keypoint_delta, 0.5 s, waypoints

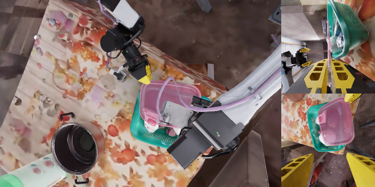R -121 681 -154, -39 91 -13, 26 25 93, 78. L -301 806 -49, 51 10 -86, -3 99 10, 6. Camera 696, -37 92 -11, 93 38 0

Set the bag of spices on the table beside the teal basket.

R500500500501501505498499496 L500498503496487496496498499
